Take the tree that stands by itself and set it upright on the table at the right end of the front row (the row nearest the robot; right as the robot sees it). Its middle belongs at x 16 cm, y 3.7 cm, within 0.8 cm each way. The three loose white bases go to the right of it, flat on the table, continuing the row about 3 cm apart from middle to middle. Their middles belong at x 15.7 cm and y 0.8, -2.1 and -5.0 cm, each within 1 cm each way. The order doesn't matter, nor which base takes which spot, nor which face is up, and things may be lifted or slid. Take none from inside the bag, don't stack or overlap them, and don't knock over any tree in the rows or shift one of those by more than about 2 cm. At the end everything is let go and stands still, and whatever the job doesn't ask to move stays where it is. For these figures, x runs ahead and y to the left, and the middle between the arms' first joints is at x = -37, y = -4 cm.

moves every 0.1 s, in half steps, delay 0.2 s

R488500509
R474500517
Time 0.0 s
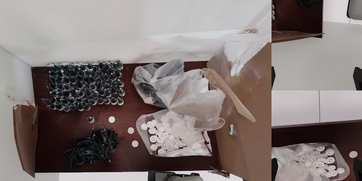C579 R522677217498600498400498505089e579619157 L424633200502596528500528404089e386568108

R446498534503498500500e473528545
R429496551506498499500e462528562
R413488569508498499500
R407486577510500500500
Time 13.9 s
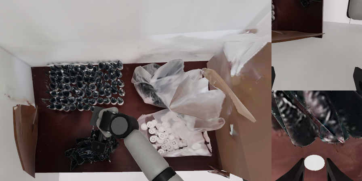C579 R474712264502600507404500527024e527627199 L424633200502596528500528404089e386568108

R500498497500500500494
R500500497500502500495
R502500497498502499495
R502496497498500499507
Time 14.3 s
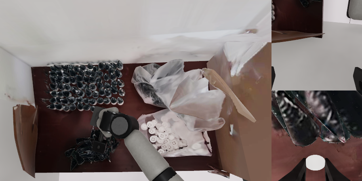C579 R475712264502600507404500527022e527628199 L424633200502596528500528404089e386568108

R501490498
R500480500503500502500
R496470505508500506500
R483472522517502514500
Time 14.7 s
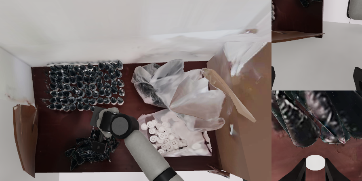C579 R474711263501600507404499526022e529628198 L424633200502596528500528404089e386568108

R471480533524504521500
R471490533524502518500
R478500526517502514500
R487502520511502506500
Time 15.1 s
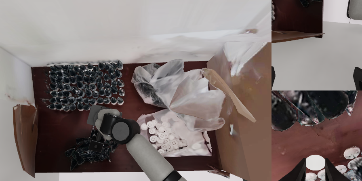C579 R469707268489597521405484527022e532629197 L424633200502596528500528404089e386568108

R492502514
R494496511
R498494509
R502494507
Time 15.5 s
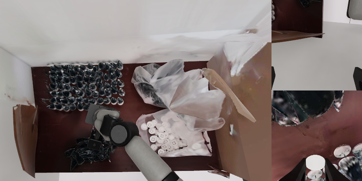C579 R467709270487596525405480526022e531630196 L424633200502596528500528404089e386568108

R501494506
R499492504
R501492506
R501494506
R500496503
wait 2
R499502507
R497506510
R494508511
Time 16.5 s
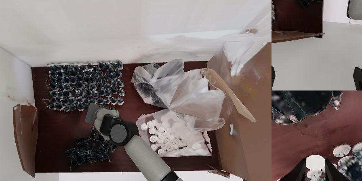C579 R467709271487596525406480526022e530630197 L424633200502596528500528404089e386568108

R494510508
R495510503
R497508500
R497504498
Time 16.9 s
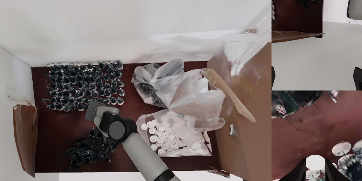C579 R467711273487596526406480527022e527630198 L424633200502596528500528404089e386568108

R500504497
R500502497
R498502496
R500502497
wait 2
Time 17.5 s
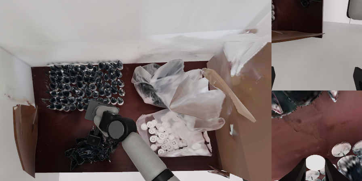C579 R466711273487596526406480527022e527630198 L424633200502596528500528404089e386568108

hold
R500500500499500502514
R500498500
R506488492
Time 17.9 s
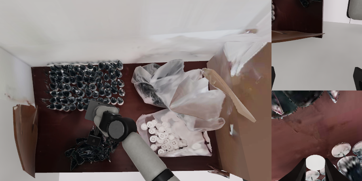C579 R466711273486596525406480526026e527630198 L424633200502596528500528404089e386568108

R509476485500500500492
R539472467495500494491
R567474453489502489494
R591482449484502485500
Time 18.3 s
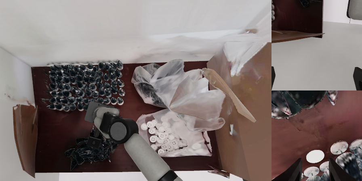C579 R468707269486596523405480525026e533629196 L424633200502596528500528404089e386568108

R600490446481502482500
R586494448482500484500
R571496451484498485500
R552506462490500490500
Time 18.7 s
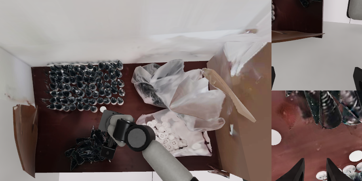C579 R485704259497599512404494528025e544625193 L424633200502596528500528404089e386568108

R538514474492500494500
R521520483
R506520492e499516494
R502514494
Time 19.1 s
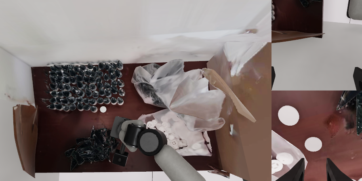C579 R493705255502600508404500527025e549623191 L424633200502596528500528404089e386568108

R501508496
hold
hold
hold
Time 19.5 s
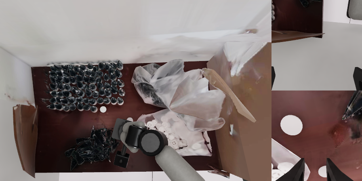C579 R493708253502600506404500527025e549625190 L424633200502596528500528404089e386568108

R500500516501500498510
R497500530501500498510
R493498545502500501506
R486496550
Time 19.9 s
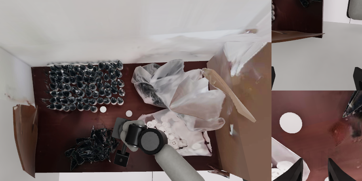C579 R493709256503600506404501528034e546625192 L424633200502596528500528404089e386568108

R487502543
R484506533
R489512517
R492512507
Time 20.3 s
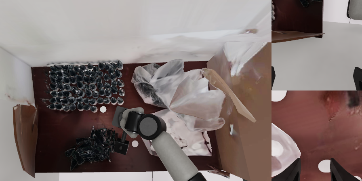C579 R492709264503600506404501528035e540625195 L424633200502596528500528404089e386568108

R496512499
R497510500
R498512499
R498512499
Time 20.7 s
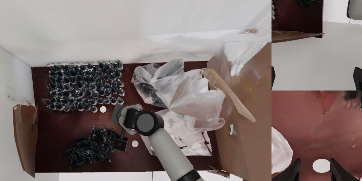C579 R492711266502600507404500527035e537626197 L424633200502596528500528404089e386568108

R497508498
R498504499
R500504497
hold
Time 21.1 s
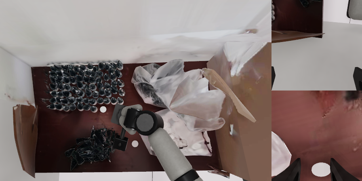C579 R492712266502600507404500527035e536626197 L424633200502596528500528404089e386568108

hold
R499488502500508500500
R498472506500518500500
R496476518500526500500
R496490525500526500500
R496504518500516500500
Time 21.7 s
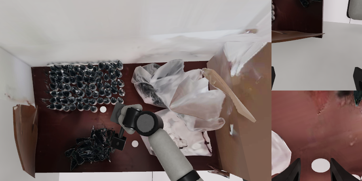C579 R492709268503600507408501538035e536626197 L424633200502596528500528404089e386568108

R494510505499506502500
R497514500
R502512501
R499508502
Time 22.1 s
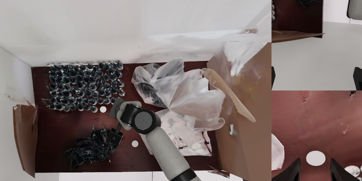C579 R491711269503600506410501543035e535627197 L424633200502596528500528404089e386568108

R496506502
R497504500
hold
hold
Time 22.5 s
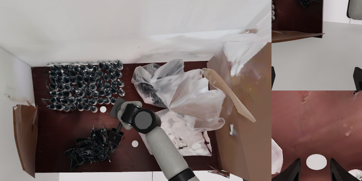C579 R491712269503600506410500543035e534627197 L424633200502596528500528404089e386568108

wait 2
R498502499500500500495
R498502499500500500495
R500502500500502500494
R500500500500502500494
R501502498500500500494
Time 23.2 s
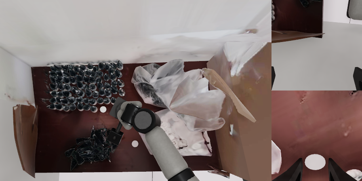C579 R491712269503600507410500543029e534627197 L424633200502596528500528404089e386568108

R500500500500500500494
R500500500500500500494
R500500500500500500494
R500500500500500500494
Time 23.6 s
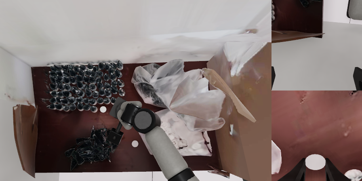C579 R491712269503600506410500543022e534627197 L424633200502596528500528404089e386568108

R500500500500502500495
R502500501500502500495
R500496500500500500507
R500490500
R492476501503498502500
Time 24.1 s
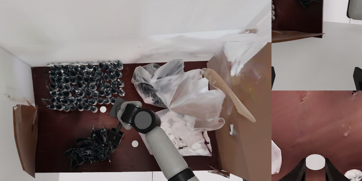C579 R491712269503600506410500543022e534627197 L424633200502596528500528404089e386568108

R484466500506496502500
R455470503516486505500
R432480503524478508500
R431490507522480507500
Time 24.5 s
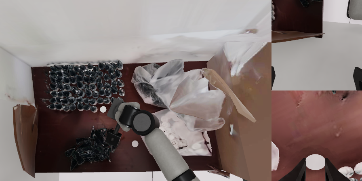C579 R487709269501599511408496539022e535628196 L424633200502596528500528404089e386568108

R441498507516486505500
R461502510509492505500
R477506513
R495504509
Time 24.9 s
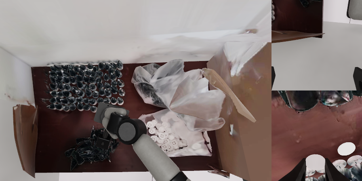C579 R474708270494597523404488527022e534629196 L424633200502596528500528404089e386568108

R499498504
R498494503
R498492503
R498492503
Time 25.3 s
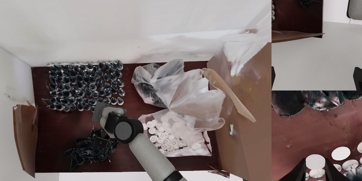C579 R474709271494597523404488527022e532629197 L424633200502596528500528404089e386568108

R499494504
R500496503
R499496502
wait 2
R499504504
R497508510
R494510511
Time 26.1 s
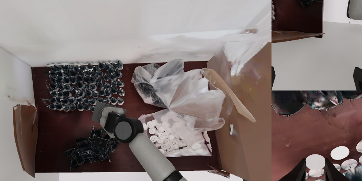C579 R474709271494597523404488527022e531629197 L424633200502596528500528404089e386568108

R495508509
R495506506
R496506505
R498504503
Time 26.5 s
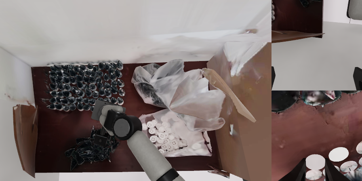C579 R473711273494597523404488527022e529629198 L424633200502596528500528404089e386568108

hold
hold
hold
R500500500500500500514
